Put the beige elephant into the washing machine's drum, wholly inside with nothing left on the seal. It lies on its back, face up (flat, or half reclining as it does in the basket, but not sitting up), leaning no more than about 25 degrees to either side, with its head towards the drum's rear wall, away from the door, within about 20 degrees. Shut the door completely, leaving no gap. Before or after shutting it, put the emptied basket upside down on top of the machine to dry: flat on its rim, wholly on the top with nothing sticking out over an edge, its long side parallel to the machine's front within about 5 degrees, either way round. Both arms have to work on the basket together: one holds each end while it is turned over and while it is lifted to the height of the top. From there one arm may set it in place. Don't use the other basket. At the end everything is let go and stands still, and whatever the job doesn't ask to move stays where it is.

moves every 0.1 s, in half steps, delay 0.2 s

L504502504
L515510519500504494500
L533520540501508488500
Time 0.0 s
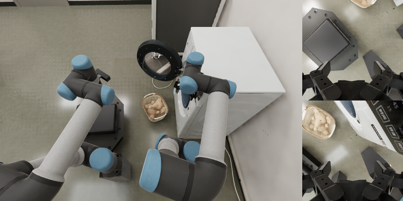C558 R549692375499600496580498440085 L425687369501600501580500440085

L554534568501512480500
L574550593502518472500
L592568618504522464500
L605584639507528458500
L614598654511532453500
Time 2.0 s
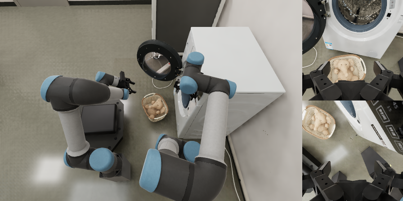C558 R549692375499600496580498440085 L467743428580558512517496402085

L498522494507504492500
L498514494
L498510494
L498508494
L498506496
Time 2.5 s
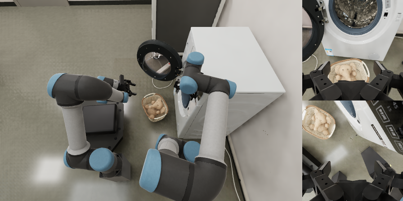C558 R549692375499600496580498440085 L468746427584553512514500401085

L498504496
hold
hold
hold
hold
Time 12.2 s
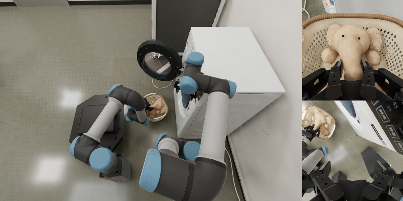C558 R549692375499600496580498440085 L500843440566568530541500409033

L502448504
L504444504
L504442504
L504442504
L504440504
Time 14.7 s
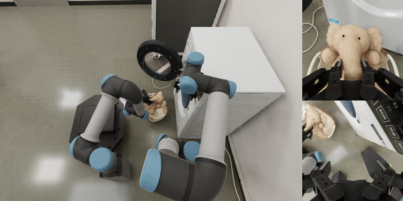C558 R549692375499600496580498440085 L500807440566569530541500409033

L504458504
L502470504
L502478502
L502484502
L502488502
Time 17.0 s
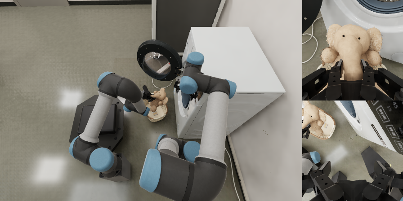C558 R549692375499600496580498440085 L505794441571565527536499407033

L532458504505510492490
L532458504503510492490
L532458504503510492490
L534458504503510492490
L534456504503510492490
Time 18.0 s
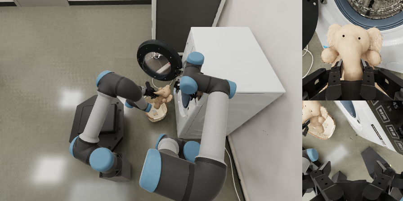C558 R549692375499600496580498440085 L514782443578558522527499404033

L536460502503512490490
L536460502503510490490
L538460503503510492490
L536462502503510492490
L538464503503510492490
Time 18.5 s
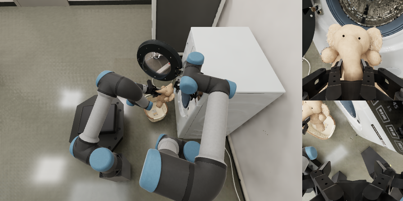C558 R549692375499600496580498440085 L519777443582555518522499402032

L538464501503510492490
L540466501503512492490
L542466501503512492490
L542466501503512492490
L542466499501512492490
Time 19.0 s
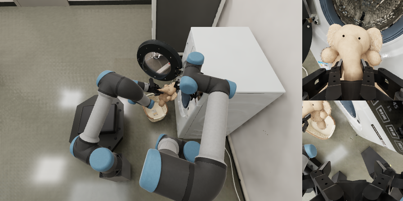C558 R549692375499600496580498440085 L524772443585551514517500401032

L542466499501510492490
L540468499501510492490
L542470499501510492490
L544472499501510492490
L546474497501510492490
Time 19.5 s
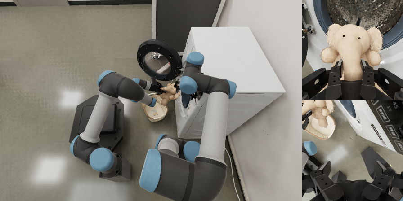C558 R549692375499600496580498440085 L530767443587548510511499401032

L546478497501510492490
L546480495501510492490
L546482495501510492490
L546484495501510492490
L544486495501510492490
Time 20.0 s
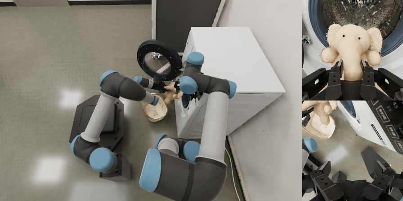C558 R549692375499600496580498440085 L537763443590544506506500400032

L544488495499510492490
L545490493499510492490
L547492493499510492490
L549492491499510492490
L549492491499510492490
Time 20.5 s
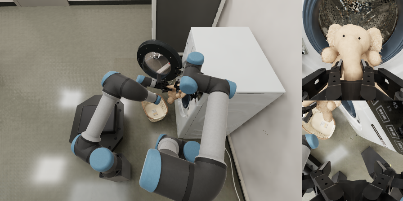C558 R549692375499600496580498440085 L544760442592540501502500400032

L549492491499510492490
L549492491499510492490
L547494493498510494490
L547496493498508494490
L547498493498508494490
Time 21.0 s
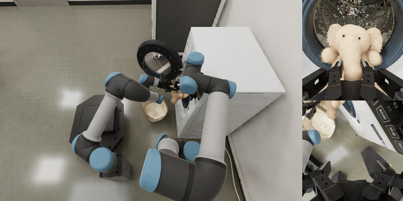C558 R549692375499600496580498440085 L551757442593536497497500400032

L549498493498508494490
L549498493498508494490
L550498495501508492490
L550500495501506492490
L550500495499506492490
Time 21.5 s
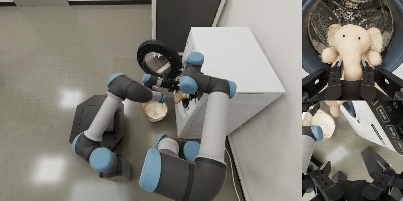C558 R549692375499600496580498440085 L558756441594533493493500400032

L548500495498506494490
L548502495498506494490
L548502497498506494490
L548504499498504494490
L548504499498504494490
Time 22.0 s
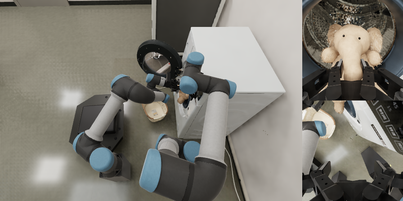C558 R549692375499600496580498440085 L565755441595530490490500401032

L550506501498502494490
L550506501498502494490
L550506501500502494490
L548506501500502494490
L548508501500502494490
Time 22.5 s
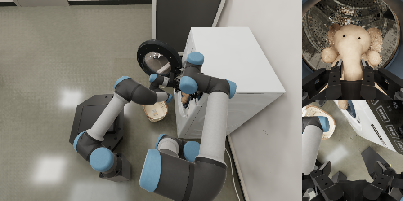C558 R549692375499600496580498440085 L573755441596526489489500401032

L548510501
L548512501498502496490
L548514501498502496490
L548514503
L550516503498502496490
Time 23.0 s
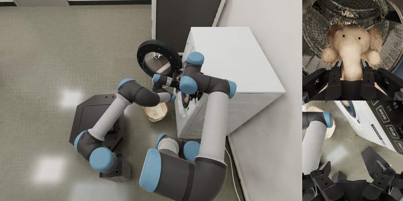C558 R549692375499600496580498440085 L580755441596524488488500401032

L550516503
L548516501498502496490
L546518501
L546520501
L546522501
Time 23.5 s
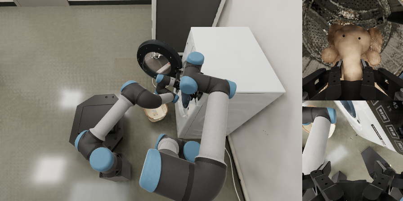C558 R549692375499600496580498440085 L587756442597521487487500401032

L546524499500502500490
L546526499
L546526499500504500490
L548526499
L546524499
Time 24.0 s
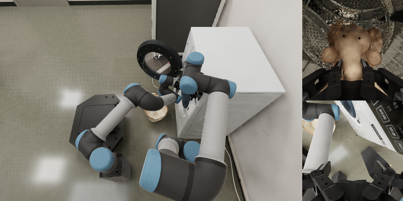C558 R549692375499600496580498440085 L594758442597521486486500401032

L544528499500504502490
L542530499500506506490
L542534499499508508490
L542534499501508508490
L542536499501508508490
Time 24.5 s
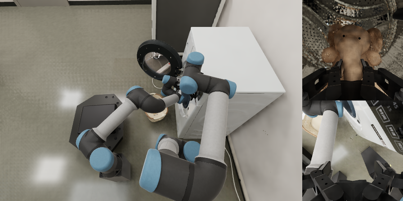C558 R549692375499600496580498440085 L601761443596522484484500401032

L542536497501508508490
L542536497501508510490
L538534497501508510490
L536538496501510510490
L532542494501510512490
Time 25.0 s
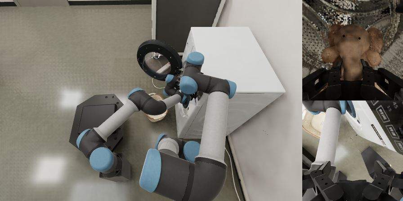C558 R549692375499600496580498440085 L607765443595526481480500402032

L530546494503512514490
L529548492503512516490
L529548492503512516490
L527546492503512514490
L524544494503510514490
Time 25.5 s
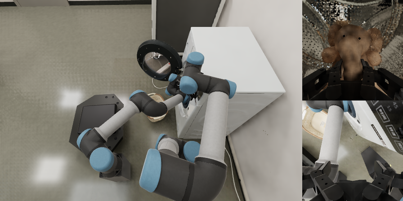C558 R549692375499600496580498440085 L612770442591533476475500403032

L518538495503508510490
L515536493503506510490
L513534493503506510490
L511534491503506510490
L509534491501506510490
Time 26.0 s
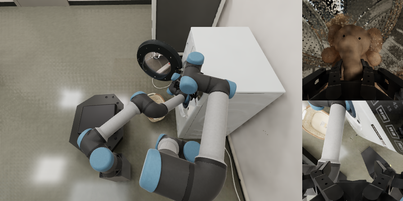C558 R549692375499600496580498440085 L615774442588539473471500404032

L509534491501504510490
L507532492501504508490
L507532492501504508490
L504530494501504508490
L502532494501504508490
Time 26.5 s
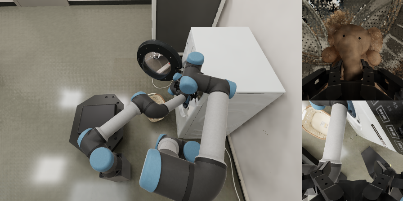C558 R549692375499600496580498440085 L617777441586543471468500405032

L502532494501502508490
L500530494500502506490
L500528494500502506490
L500526494
L500526494
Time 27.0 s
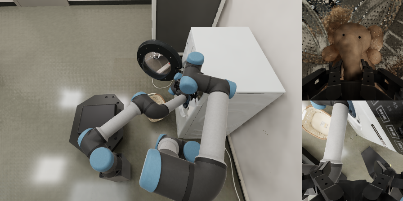C558 R549692375499600496580498440085 L618779440584546471467501406032

L500526496500502506490
L500526496
L500526496500502506490
L498526496
L498528496
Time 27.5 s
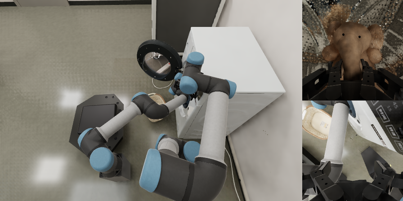C558 R549692375499600496580498440085 L618780440583547470466500406032

L498528496500502504490
L498528494
L498528494500502506490
L498526496
L498524496
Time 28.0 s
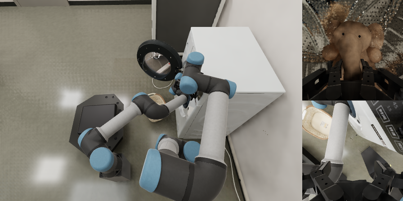C558 R549692375499600496580498440085 L619781439582548470465500406032

L498520496
L498518498
L498518498
L496516498
L498514498
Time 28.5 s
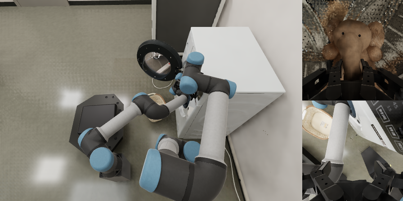C558 R549692375499600496580498440085 L619783439581550469465500406032

L498508498
L498504500
hold
hold
hold
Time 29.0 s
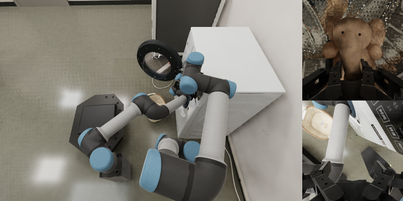C558 R549692375499600496580498440085 L618785439581550469465499406032

L500498500502500500532
L500498500502500500532
L500498500502500500532
L502494500500500498532
L502490502500500498526
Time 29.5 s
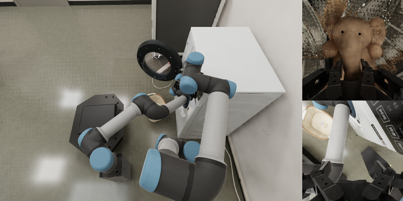C558 R549692375499600496580498440085 L618786439581550469465499406038

L504488502500500498511
L504490502
L502492502
hold
hold
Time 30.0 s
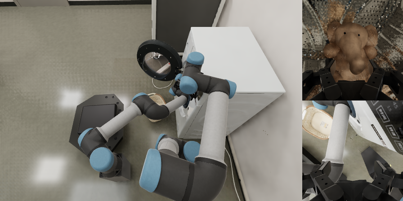C558 R549692375499600496580498440085 L618784439581550469465500406064

hold
L498504498
L498504498
L488502499
L476496498
L466490498500498500500
L458484499
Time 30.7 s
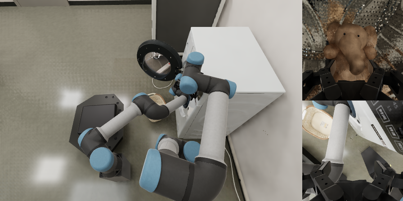C558 R549692375499600496580498440085 L618785439581550469465499406064

L454482499502496500500
L452480501
L452480501
L456482501
L456482501502496498500
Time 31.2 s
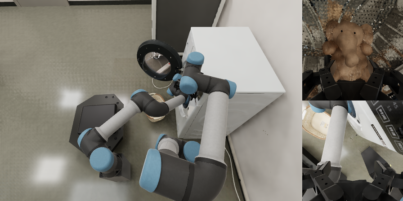C558 R549692375499600496580498440085 L612783438581550470466499406064

L456482499
L454482499
L452482499502496500500
L452482499
L450482499502496500500
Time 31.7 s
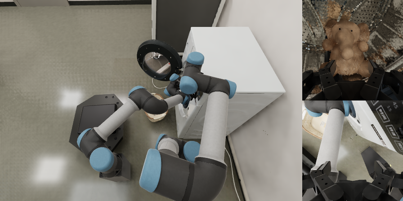C558 R549692375499600496580498440085 L605782437582550471467499406064

L450482499
L456484499
L456484499502496500500
L456484499
L454484499502496500500
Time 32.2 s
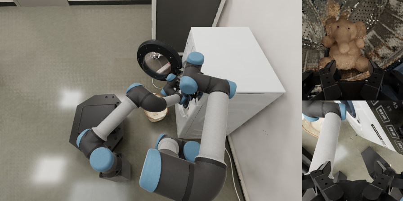C558 R549692375499600496580498440085 L598780437582551473469499405064

L452484499502496500500
L450484499502496500500
L450486499502496502500
L448486499
L454486499502496500500
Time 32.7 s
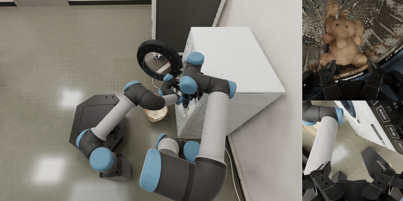C558 R549692375499600496580498440085 L591779436582551474470499405064

L454486499502496500500
L454486499
L454486499502494500500
L452484497
L450484497
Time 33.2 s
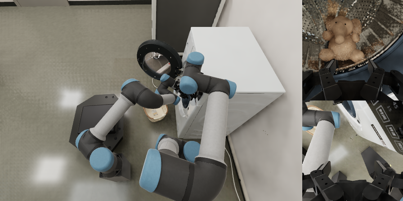C558 R549692375499600496580498440085 L585778435582552476472499404064

L450484497502494500500
L450484497
L456486499
L456486499502496502500
L454486499
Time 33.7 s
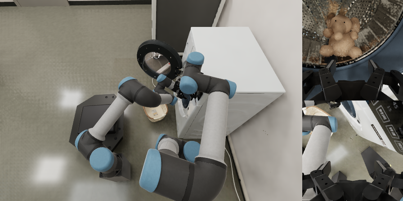C558 R549692375499600496580498440085 L577776434582552478474499403064

L452486497502496502500
L450486497
L450486497502496500500
L450486497502494500500
L450486497
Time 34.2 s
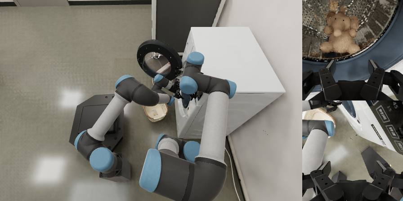C558 R549692375499600496580498440085 L571775433582553479476499403064

L456486497
L458486497
L462488499502496500500
L464488500
L466488500
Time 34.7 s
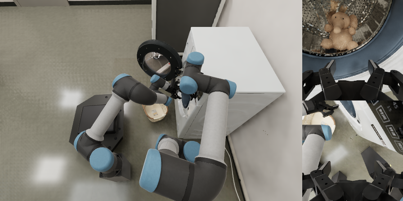C558 R549692375499600496580498440085 L564774432583553481478499403064

L468490498502498502500
L472490498
L474490498
L476492500
L478492501500498500500
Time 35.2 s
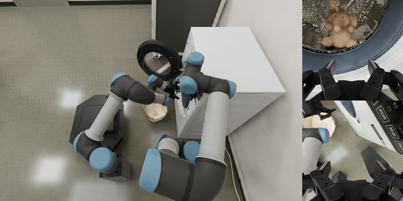C558 R549692375499600496580498440085 L560773432582554482479499402064

L480492501
L482492501
L484492501
L484492501502498500500
L486494501
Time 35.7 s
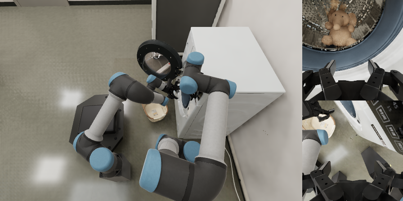C558 R549692375499600496580498440085 L557772431582554482479499402064

L488494501
L488494501
L488494501
L488492501
L490492501
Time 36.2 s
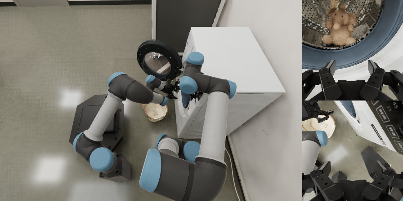C558 R549692375499600496580498440085 L555772431582554483480499402064

L490492501
L490494501
L490494501
L490494501502498500500
L490492501
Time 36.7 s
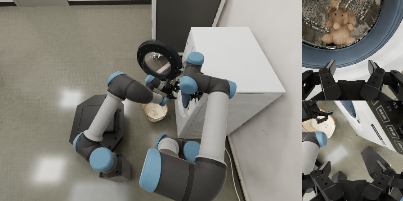C558 R549692375499600496580498440085 L554772431582554483480499402064

L490492501
L492494501
L494494502
L496494502
L498494504
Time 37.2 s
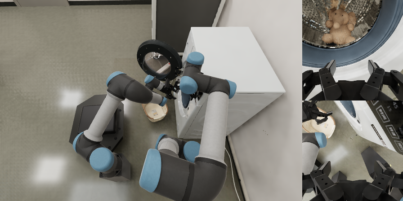C558 R549692375499600496580498440085 L553772431582554483480499402064

L498494504
L498496504
L498496502
hold
hold
hold
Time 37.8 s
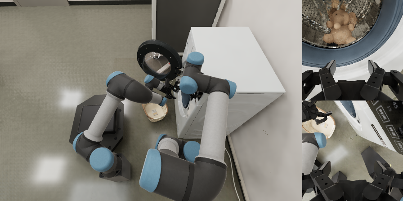C558 R549692375499600496580498440085 L553771431582554484481500402064

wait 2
L475514510500498502500
L403548538501490508500
L299594567505480516500
L311590562503482514500
L221628566505476522500
L279604543501482516500
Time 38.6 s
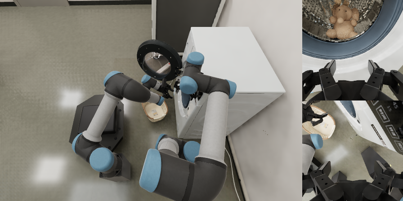C558 R549692375499600496580498440085 L539776437581557489486501401064

L201634532501476522500
L266606516499482518500
L202630496499476522500
L270602489497482518500
L230614466497480520500
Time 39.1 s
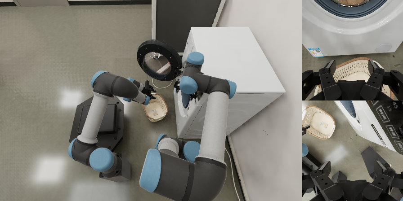C558 R549692375499600496580498440085 L501792443576565499497502400064

L298588466495486514500
L289590452495486514500
L325576450493488512500
L370558459495492510500
L418540468496494506500
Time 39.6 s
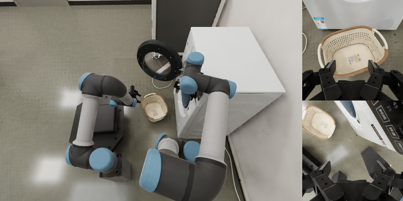C558 R549692375499600496580498440085 L466806440570571505505502400064

L455526479
L479518487
L491514491
L494512494
L498510494
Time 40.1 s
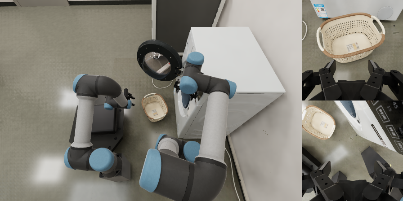C558 R549692375499600496580498440085 L456810436568573506508501400064

L500508496
L500504498
hold
hold
hold
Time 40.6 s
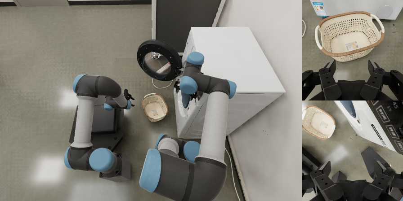C558 R549692375499600496580498440085 L456811435568573505508500400064

L502496502
L502496502
L502496502
L502496502
L502496502
hold
L525488512502502498500
L594464532502508494500
L695428551505514488500
L809386559503522480500
L774398546503520482500
L710420530503516486500
L762396507501520482500
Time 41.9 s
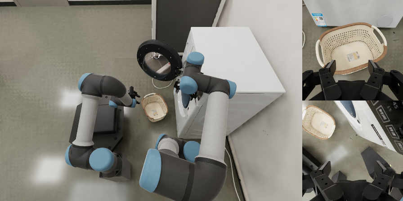C558 R549692375499600496580498440085 L480803442572569502502501400064

L700420501501516486500
L788382477499524478500
L728406475499520482500
L782380447495524478500
L714408452497520484500
